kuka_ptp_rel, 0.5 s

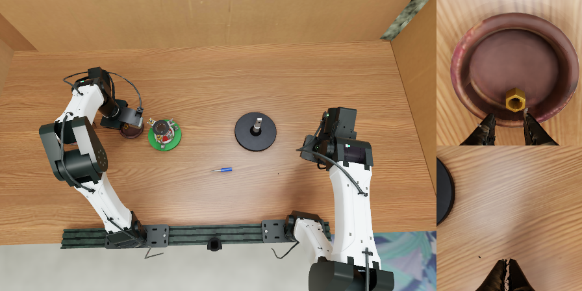R joints -12 64 55 -63 2 7, 223 -304 174, 31 -10 -95, -34 -94 -1, 0. L joints 12 122 89 -54 0 113, 398 330 40, 3 1 -100, -98 19 -3, 24. Camera 4 -19 907, 32 0 -95, -3 -100 -1

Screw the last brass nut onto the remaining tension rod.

L: PTP_REL {A1 0.02, A2 2.01, A3 -0.21, A4 0.22, A5 0.17, A6 -0.18}
L: GRIP(23.4)
